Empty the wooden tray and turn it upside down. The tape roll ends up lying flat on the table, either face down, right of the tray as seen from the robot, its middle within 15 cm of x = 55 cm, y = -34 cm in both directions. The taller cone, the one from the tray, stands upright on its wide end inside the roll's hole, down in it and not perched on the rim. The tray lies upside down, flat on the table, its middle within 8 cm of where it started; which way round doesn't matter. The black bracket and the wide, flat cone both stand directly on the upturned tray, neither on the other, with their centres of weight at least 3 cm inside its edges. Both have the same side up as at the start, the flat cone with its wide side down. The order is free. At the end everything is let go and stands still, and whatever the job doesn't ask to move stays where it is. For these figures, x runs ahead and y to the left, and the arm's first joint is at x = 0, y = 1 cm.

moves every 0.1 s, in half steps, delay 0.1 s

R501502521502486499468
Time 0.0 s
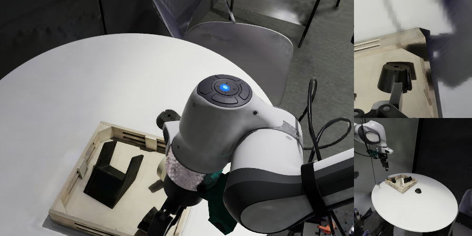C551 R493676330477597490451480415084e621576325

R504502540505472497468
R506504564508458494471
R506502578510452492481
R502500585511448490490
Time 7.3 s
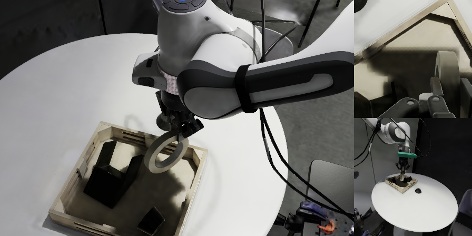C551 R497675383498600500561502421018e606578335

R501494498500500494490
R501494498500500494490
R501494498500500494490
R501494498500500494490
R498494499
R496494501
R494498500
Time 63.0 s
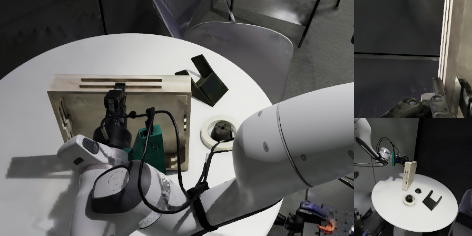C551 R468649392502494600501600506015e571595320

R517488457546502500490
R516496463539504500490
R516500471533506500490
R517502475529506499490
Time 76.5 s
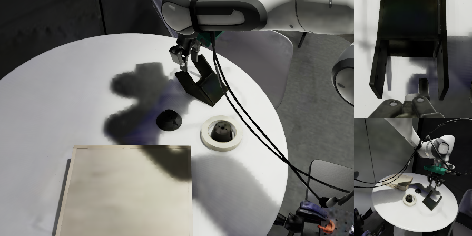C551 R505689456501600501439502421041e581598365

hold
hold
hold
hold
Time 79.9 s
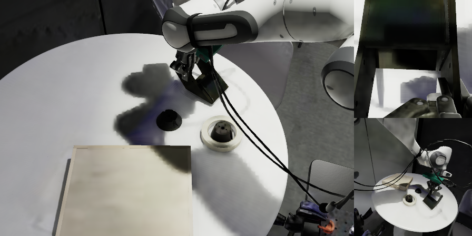C551 R504700456499600501439500420006e579601367

R510408494
R509440496
R510470501500500494494
R510490503498500491494
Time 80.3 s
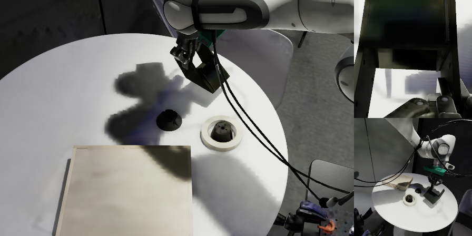C551 R504689455497600501440499420006e582597365

R509498504498500491494
R509498504500500492494
R507496506500500492494
R507496506500500492494
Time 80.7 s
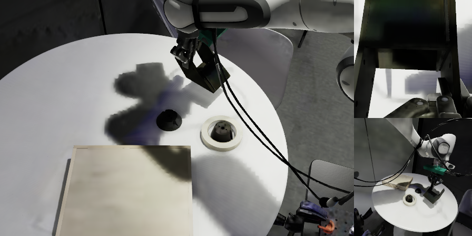C551 R504689455497600500440499420006e582597365

R507496506500500492494
R507496506500500492494
R507496506500500492494
R506496510502500494494
R501498511
R501500511
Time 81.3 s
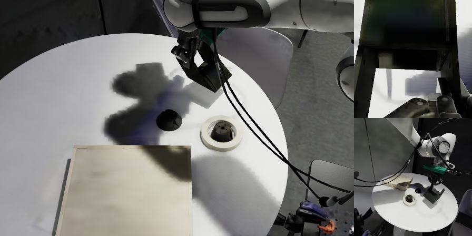C551 R505688455499600500440499420006e582597365

R502502509
R502502509
R502502507
R500502506
R500502506
R500502506
R500502506
R500502506
R500502506
R500502506
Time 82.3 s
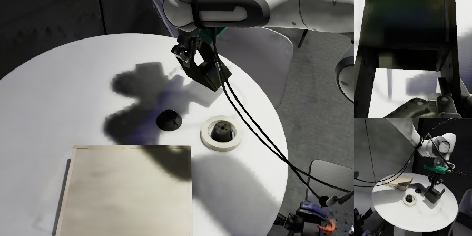C551 R505688455500600500440500420006e581597365

hold
hold
hold
hold
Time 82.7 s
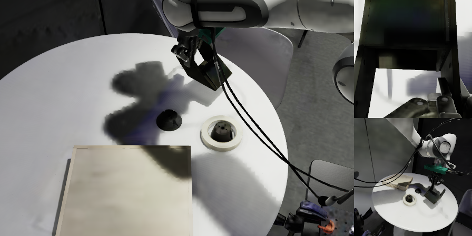C551 R505688456500600500440500420006e581598365

hold
R487498470500512500494
R478496443500522500494
R478496441500520500494
R479494424498522499494
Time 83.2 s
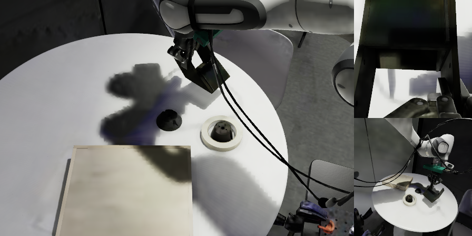C551 R501689452501600501434501425006e580598364

R483490415498526499494
R484488405500532500494
R494488422499524502494
R493488417499526502494
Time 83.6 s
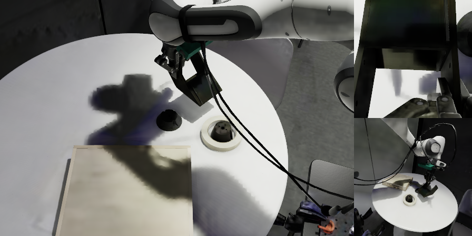C551 R495688441502600500425501434006e579596360

R493488416499528502494
R489488408499532502494
R493490426501524502494
R490492421501524502494
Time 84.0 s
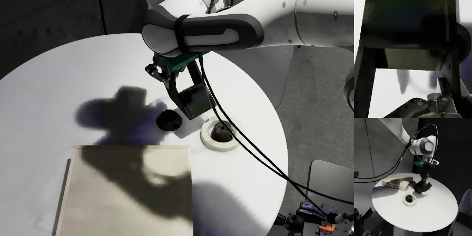C551 R491687430502600500417502445006e579594355

R488492418501528504494
R484492411501532504494
R490492427501524504494
R487492424501524504494
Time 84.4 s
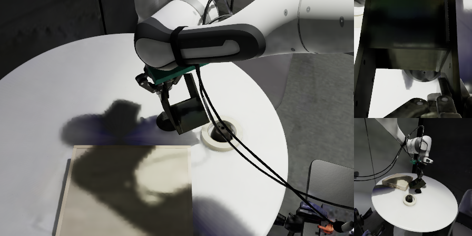C551 R487686419503600499410502457006e580592351

R485492422501528504494
R480492412501532504494
R486494426501524504494
R485494424501524504494
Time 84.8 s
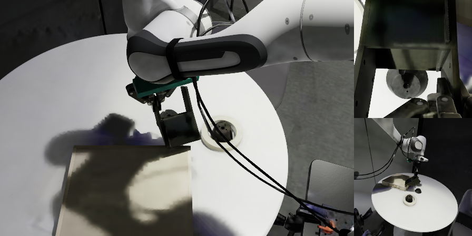C551 R482685407503600499404503471006e580591347

R484494419501526504494
R480492410501530504494
R486494426501524504494
R485494422501524504494
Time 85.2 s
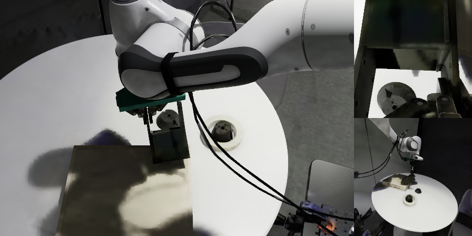C551 R478684398503600500401503483006e580590344

R485494422500528506494
R484494419500528506494
R489494431500522506494
R494510445499516504494
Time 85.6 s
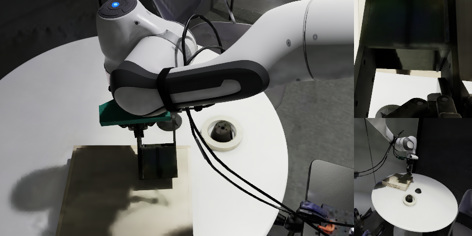C551 R474683387503600500400503496006e579589341

R500522461499512504494
R502532469499510504494
R502530478500508506494
R503530482500504506494
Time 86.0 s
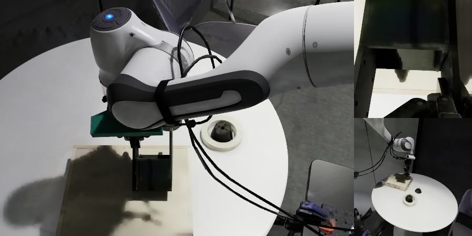C551 R473686383503600500400503502006e579589340

R502528486498502506494
R503528490
R502528492
R500528492
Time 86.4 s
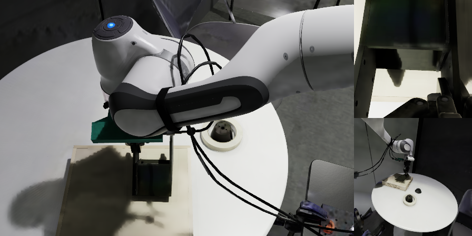C551 R473689383503600500400503503006e579590340

R500528492
R501524490
R501518490
R501512490
